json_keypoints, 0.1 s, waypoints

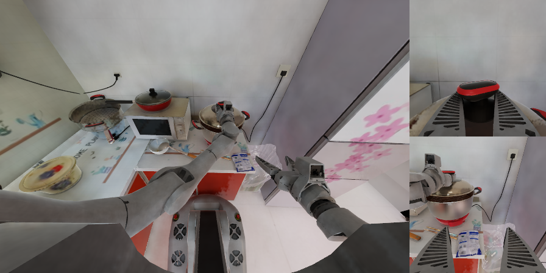R 211 -277 274, 92 -4 -39, -3 -100 3, 119. L 631 -103 318, 100 -1 -5, -1 -100 0, 68. Base. Camera -103 24 684, 75 -1 -67, 0 -100 1
{"right": {"points": [101.0, -272.4, 320.8, 213.3, -207.7, 271.4, 209.4, -346.5, 276.1]}, "left": {"points": [511.5, -102.4, 323.9, 631.0, -147.6, 318.3, 631.8, -59.3, 318.5]}, "base": [0.0, 0.0, 0.000]}

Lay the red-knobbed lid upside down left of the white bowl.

{"right": {"points": [101.0, -272.5, 320.4, 213.2, -207.7, 271.0, 209.3, -346.6, 275.6]}, "left": {"points": [497.4, -97.1, 353.2, 616.7, -141.0, 348.3, 617.8, -56.3, 348.2]}, "base": [-0.2, 0.3, -0.001]}
